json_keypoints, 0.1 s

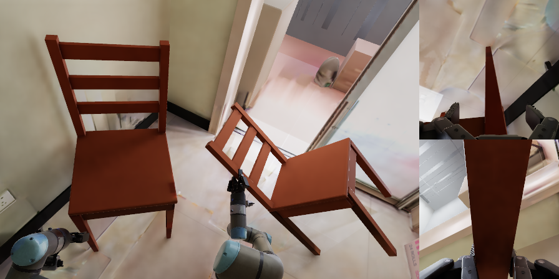R 714 -346 398, 97 -4 25, 24 48 -84, 37. L 379 353 409, 47 -2 -88, 1 100 -2, 87. Camera -10 8 1447, 66 -15 -74, -5 -99 16
{"right": {"points": [598.2, -341.1, 367.6, 707.4, -359.1, 422.1, 721.0, -331.9, 374.2]}, "left": {"points": [321.9, 356.1, 514.9, 379.2, 407.2, 408.2, 378.0, 299.7, 410.2]}}

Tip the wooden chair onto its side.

{"right": {"points": [593.3, -342.7, 369.3, 706.6, -350.4, 409.5, 711.5, -340.9, 392.5]}, "left": {"points": [321.9, 356.1, 515.0, 379.2, 407.2, 408.2, 378.0, 299.7, 410.3]}}
